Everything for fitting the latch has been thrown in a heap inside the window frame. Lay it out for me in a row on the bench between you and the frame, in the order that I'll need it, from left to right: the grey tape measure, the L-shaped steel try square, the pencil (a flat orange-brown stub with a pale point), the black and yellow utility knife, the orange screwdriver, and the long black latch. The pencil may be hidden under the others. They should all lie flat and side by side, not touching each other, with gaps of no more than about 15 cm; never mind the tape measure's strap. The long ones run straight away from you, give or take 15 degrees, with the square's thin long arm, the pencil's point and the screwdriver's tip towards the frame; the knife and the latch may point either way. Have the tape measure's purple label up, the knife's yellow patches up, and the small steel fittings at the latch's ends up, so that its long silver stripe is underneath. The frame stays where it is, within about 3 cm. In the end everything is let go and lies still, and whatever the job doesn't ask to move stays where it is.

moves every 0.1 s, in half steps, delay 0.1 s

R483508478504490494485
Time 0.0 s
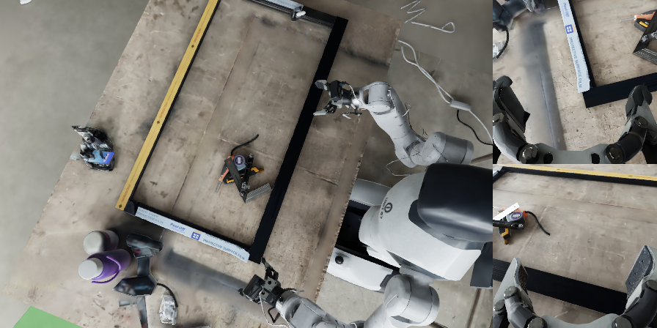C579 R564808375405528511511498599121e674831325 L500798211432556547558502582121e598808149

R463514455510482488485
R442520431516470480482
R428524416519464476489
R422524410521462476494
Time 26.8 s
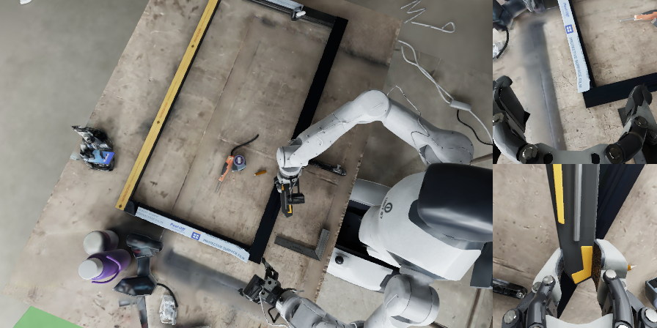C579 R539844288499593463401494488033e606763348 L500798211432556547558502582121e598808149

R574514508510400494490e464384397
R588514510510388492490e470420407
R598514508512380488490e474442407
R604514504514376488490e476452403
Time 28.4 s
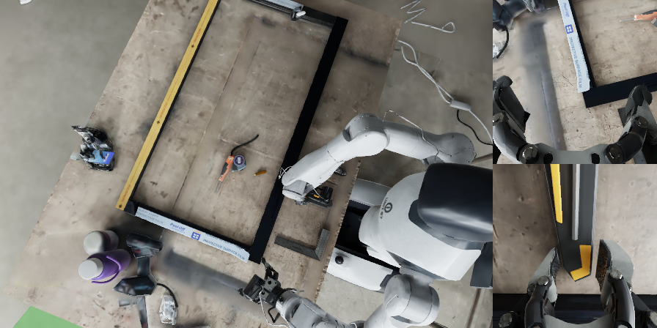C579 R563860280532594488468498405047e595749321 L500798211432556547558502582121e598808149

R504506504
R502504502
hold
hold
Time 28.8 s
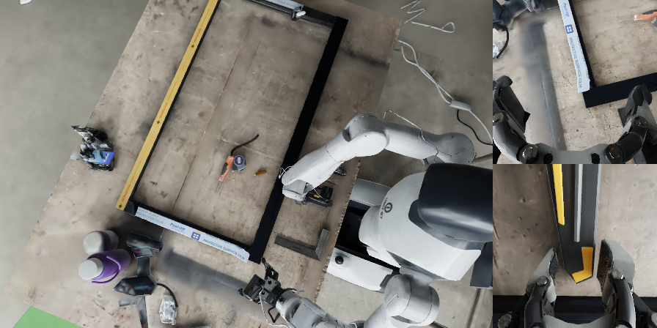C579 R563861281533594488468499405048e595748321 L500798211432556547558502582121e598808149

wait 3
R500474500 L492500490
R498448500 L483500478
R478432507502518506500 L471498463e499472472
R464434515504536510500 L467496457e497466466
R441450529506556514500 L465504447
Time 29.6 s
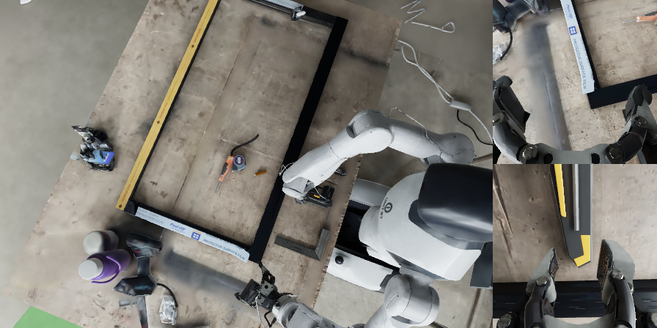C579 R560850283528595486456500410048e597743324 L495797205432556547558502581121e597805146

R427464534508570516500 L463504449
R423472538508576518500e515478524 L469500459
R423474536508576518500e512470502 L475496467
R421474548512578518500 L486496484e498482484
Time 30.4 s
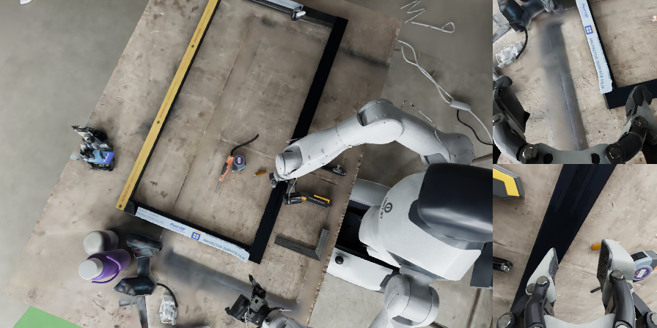C579 R531840298489598486401488492049e601735327 L489797197432556547558502582121e596800142

R423484544486574518527
R425490544480572520528
R429494544476572517515e501538546
R427494544472572517508e501546548
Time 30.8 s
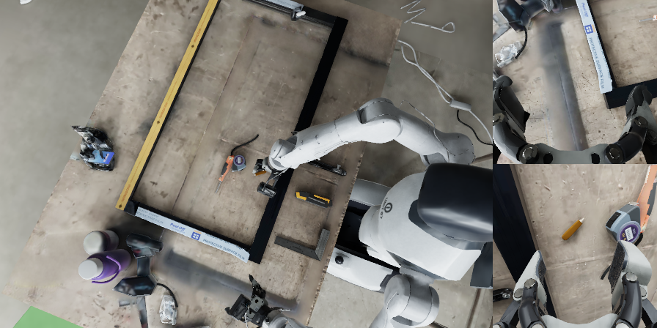C579 R513837309466593488418476552085e601738329 L489798197432556547558502582121e596800142

R427494536470572519500 Le502490492
R427494536472570519500 Le502490490
R427494534472570519500
R439494529476558515500
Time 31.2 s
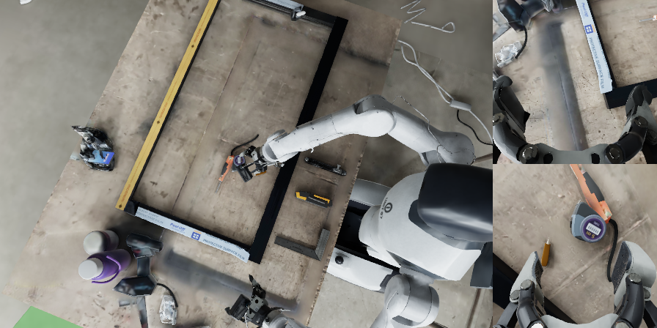C579 R498835317447584493460482590086e600746335 L489798196432556547558502582121e597799141

R451496521480546512500e494544506
R474498507488524506500e498530506
R494502498494506502500
hold
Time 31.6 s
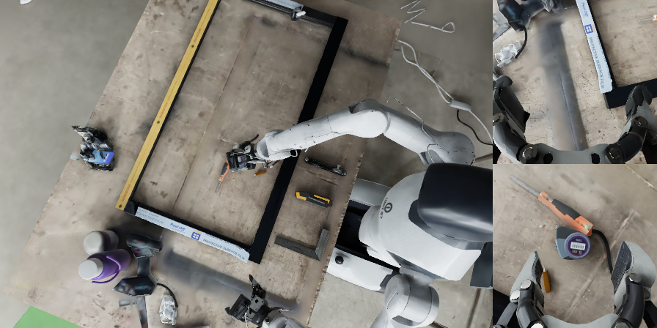C579 R492835320442581497479488597086e599752335 L489798197432556547558502582121e597799141

hold
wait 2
R502520498
R500542496
R504568496
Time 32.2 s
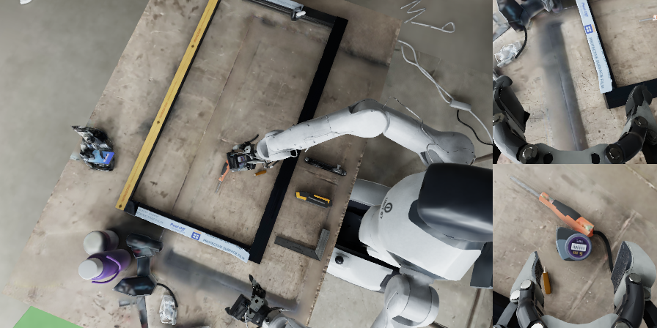C579 R491837320441581497479488597086e599754335 L489798197432556547558502582121e597799141

R504580496
R504578500
R502570502
R500550504
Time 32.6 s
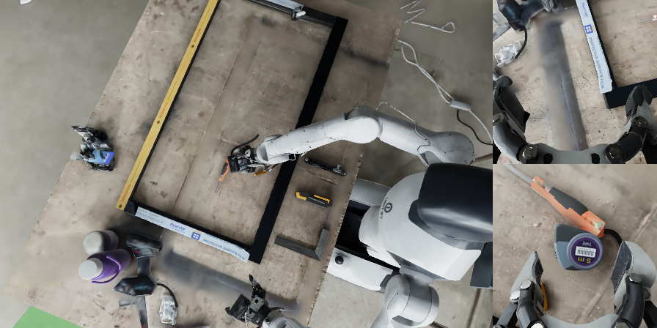C579 R492852319441581497479489597086e597763332 L489798197432556547558502582121e597799141

R502538502
R500522502
R502514502e502518502
R500506502500500500460
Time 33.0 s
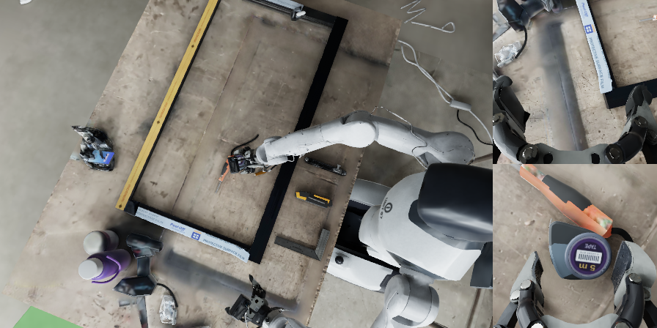C579 R492857320441581497479488597086e597768331 L489798197432556547558502582121e597799141

R500502500498502500460
R500500500500502500460
R500500500500500500460
R500500500500500498460
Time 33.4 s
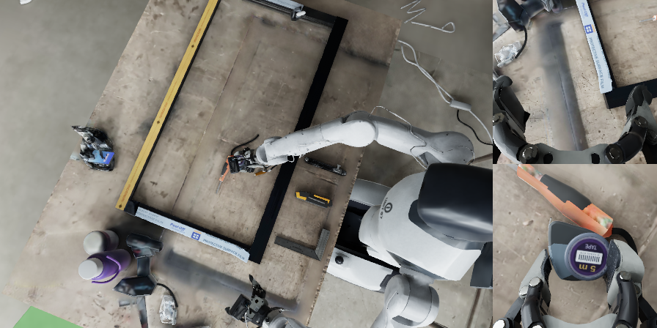C579 R492858320441581497480488597066e597769331 L489798197432556547558502582121e597799141

R500500500500500498460
R504490498
R508478496
R506452496
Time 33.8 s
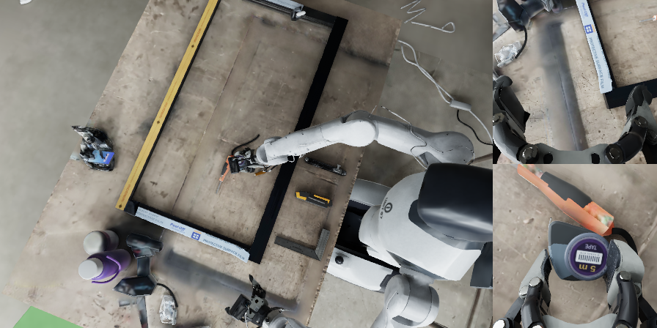C579 R493857319442582497479489597066e598766333 L489798197432556547558502582121e597799141

R502432498
R508420496
R516418492
R522430489
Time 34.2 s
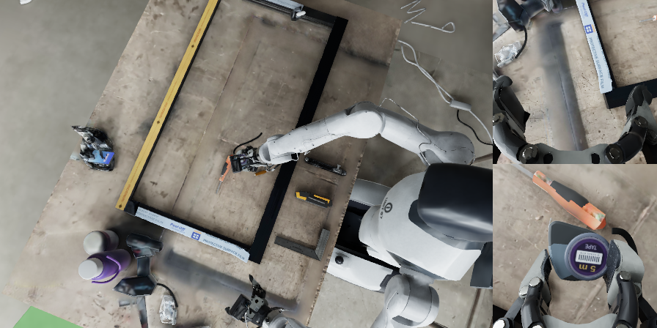C579 R496844319442582498480489597066e600758338 L489798197432556547558502582121e597799141

R524442487e523462537
R516468492e515484524
R504484494
R498494500
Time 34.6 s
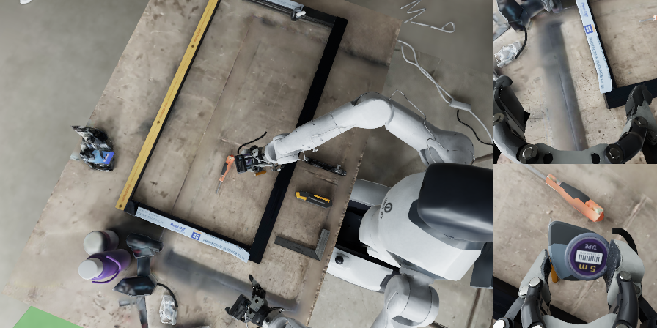C579 R499837317442582497479489597066e603752342 L489798197432556547558502582121e597799141

R498494500
R496494502
R496494500
R498496500
hold
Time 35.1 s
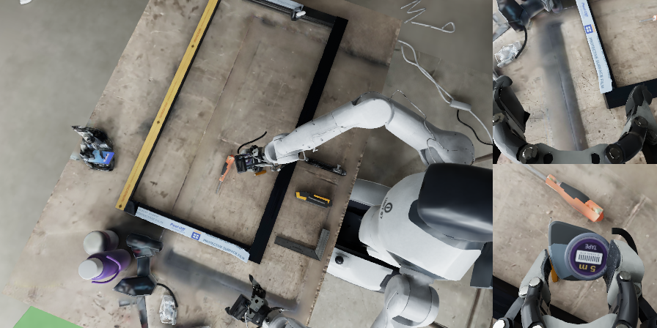C579 R499837317442581497480489597066e603752342 L489798197432556547558502582121e597799141

hold
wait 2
R511502470500492500490
R523504441500484500490
R536506409500476500490
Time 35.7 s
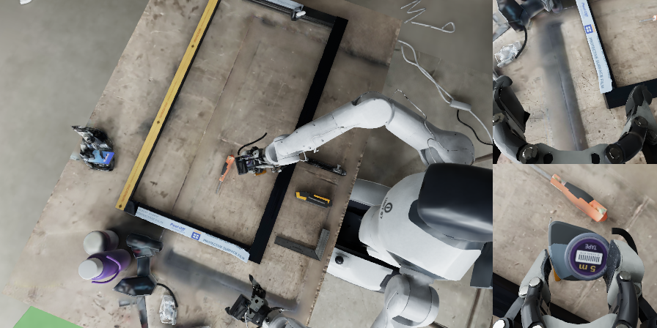C579 R501837312442581494475489596066e603751342 L489798197432556547558502582121e597799141

R542508395500472502490
R547508383500470502490
R549510381500470500490
R547508381500470500490e490514486
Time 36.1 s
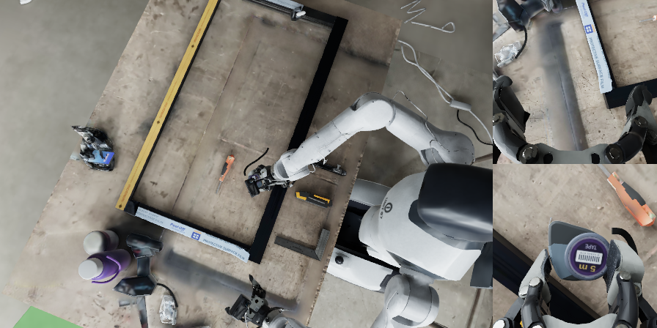C579 R510839289444581483456488589066e602750339 L489798197432556547558502582121e597799141

R547508385500470500490e488520484
R549512383498470498490
R551514379500470498490
R551512379500470500490
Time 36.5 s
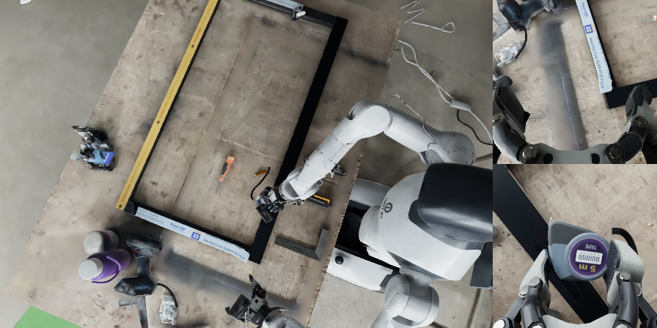C579 R517840269448581473441488580066e599751335 L489798197432556547558502582121e597799141

R553514377500468500490
R551512381500468498490e483528458
R549512383498470498490e485532456
R547512383496472500490
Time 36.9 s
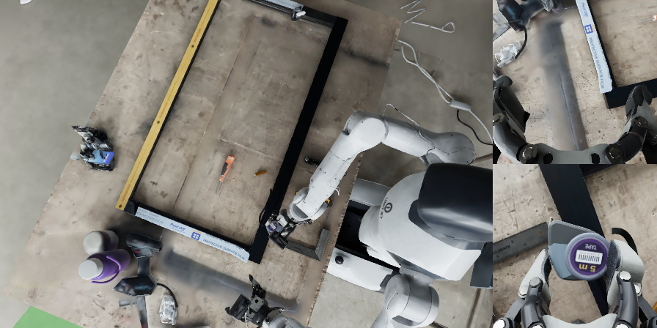C579 R528842243456581462423488563066e595754324 L489798197432556547558502582121e597799141

R549512381500470500490
R549510383500470500490
R547510385500472500490e493542440
R542522403500476500490e495554448
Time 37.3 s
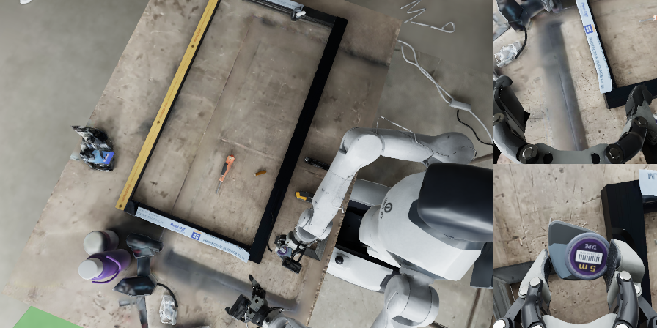C579 R536843222464581455413487547066e593758313 L489798197432556547558502582121e597799141

R544532411496480498490
R533548447498488498490
R523558475
R510554496e506554496
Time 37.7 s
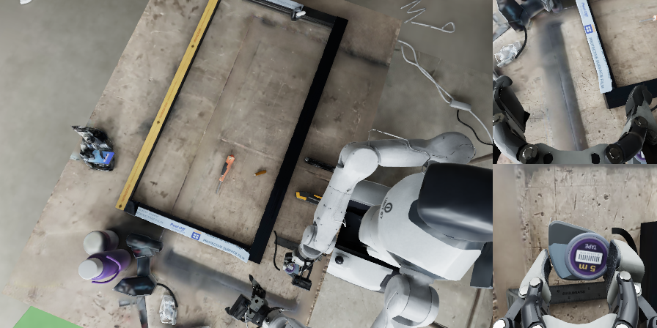C579 R544851207470581450408488537066e593767304 L489798197432556547558502582121e597799141

R508540498e506552502
R506522498
R504514498
R500506500500500500517
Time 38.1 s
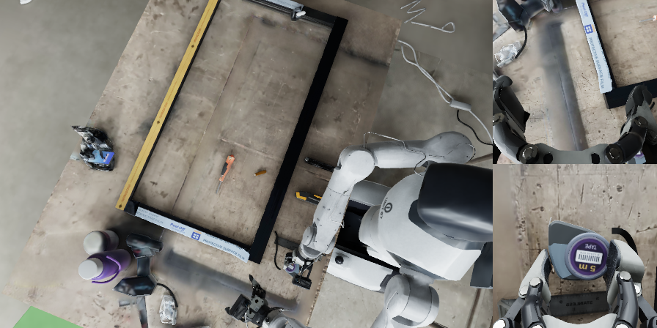C579 R545856207470581450408488536066e594773304 L489798197432556547558502582121e597799141

R500504500500500500517e502514502
R500504500500500500514e502512502
R502506500
R502504502
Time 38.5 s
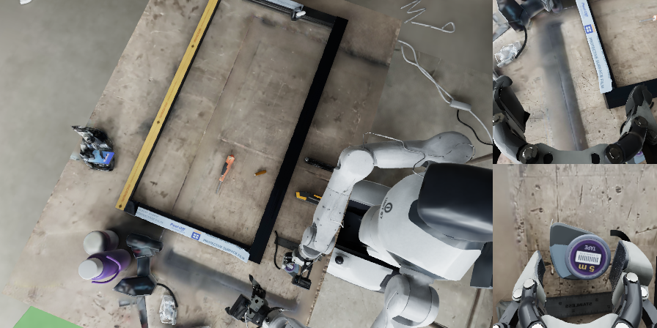C579 R544856207469581450408488537081e594775304 L489798197432556547558502582121e597799141

R504504500
R504504500
R502504500
hold
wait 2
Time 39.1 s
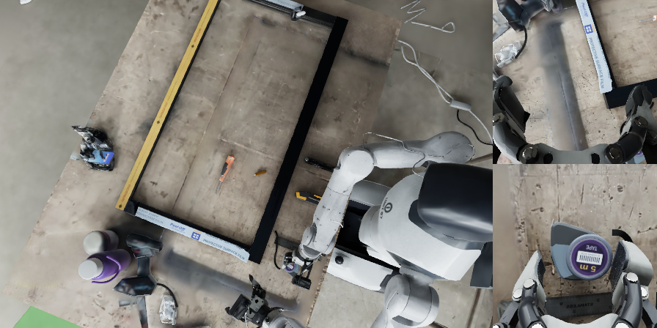C579 R545857207470581450408488537081e594775304 L489798197432556547558502582121e597799141

hold
R498480508
R498458512500502498500
R485446542500512496500
R476448567502518494500e501488560
R466464599504524492500e504498574
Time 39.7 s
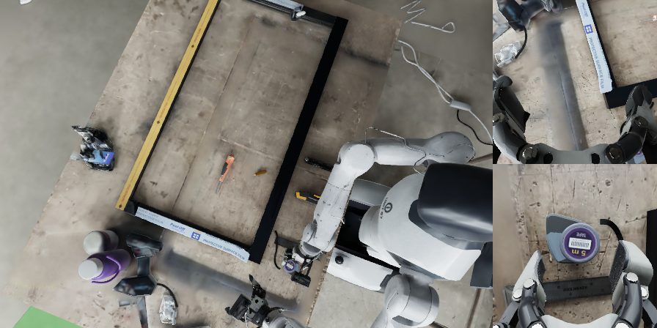C579 R543850213470583453409490541081e594771310 L489798197432556547558502582121e597799141

R465472609502530490500
R465480617504532490500
R463476615504530490500
R463476617504530490500
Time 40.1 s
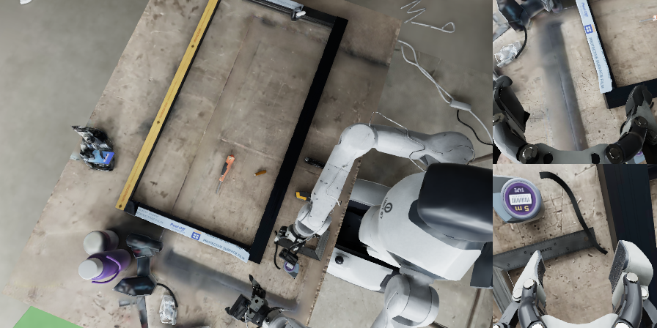C579 R536846239467587464421495561081e596770326 L489798197432556547558502582121e597799141

R461476617504530490500e519498560
R461480617504530490487e521504554
R463484617502532490487
R463488621504532490492
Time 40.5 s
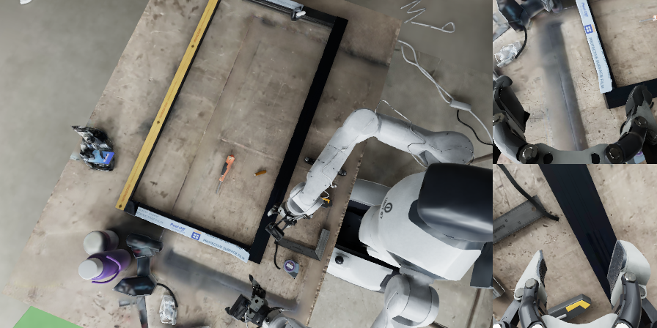C579 R530843263467591474435499576070e599768336 L489798197432556547558502582121e597799141

R459486621506532490500
R459486621504532490500
R459488621504532490500e513504522
R461488621504532490500e510506516
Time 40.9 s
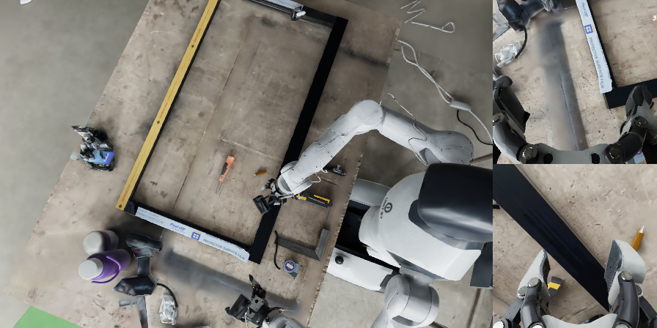C579 R523841285470594484451499587069e602767342 L489798197432556547558502582121e597799141

R463490615504532490500
R470492597504526492500
R472490579502522494500
R485494540500512498500
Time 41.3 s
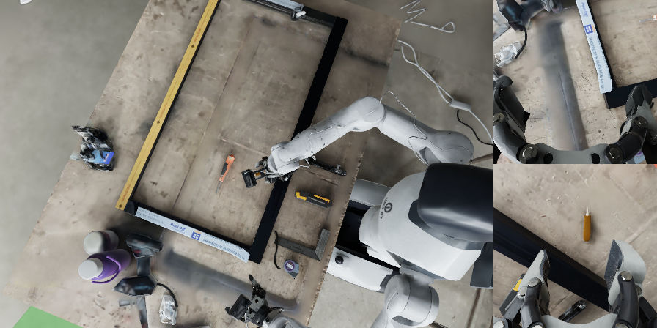C579 R517840308475597493471499596069e603767344 L489798197432556547558502582121e597799141

R494494512
R498496496
R498496498
R498496498
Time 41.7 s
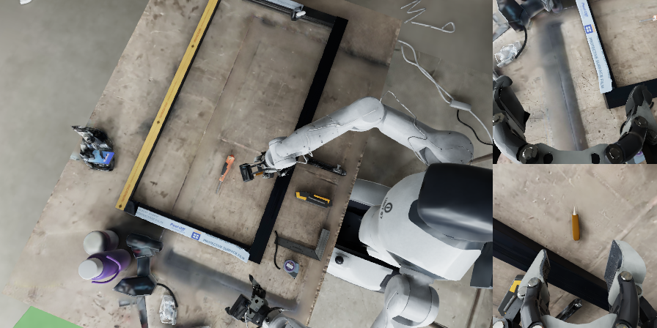C579 R516840310474596494472499596069e603767343 L489798197432556547558502582121e597799141

R498496498
R498496498
R498496500
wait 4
R500522500500498500500
R500542498
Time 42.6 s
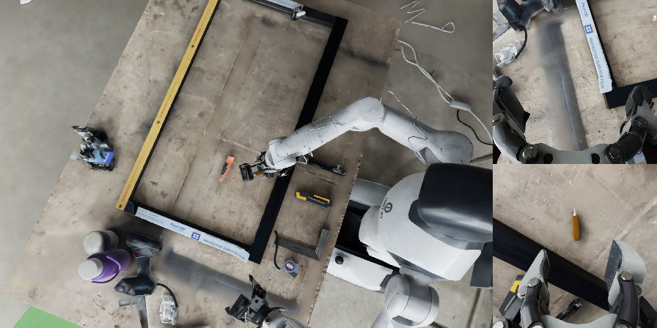C579 R515840309473596493472499596069e603768343 L489798197432556547558502582121e597799141

R506570500502496498500
R508584500502494498500
R508582500
R506572500
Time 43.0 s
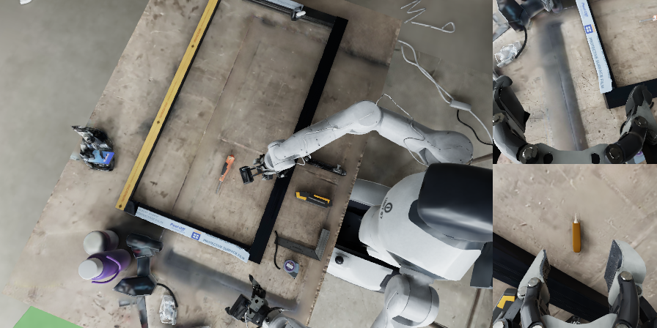C579 R516854309473596493470499595069e602773341 L489798197432556547558502582121e597799141

R504554500
R506540502
R504526502
R504516502
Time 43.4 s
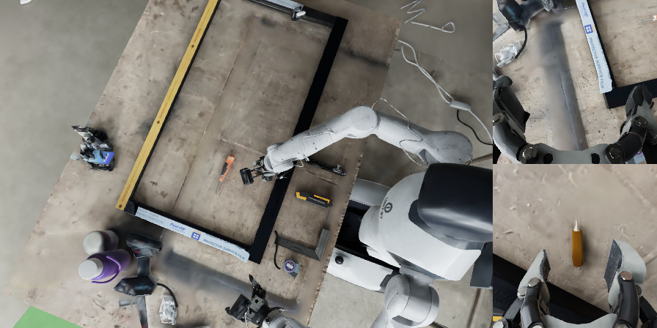C579 R516861309474596493470499595069e602777339 L489798197432556547558502582121e597799141

R502510500500500498460
R502506500500500498460
R504506500500500498460
R504506500500498498463
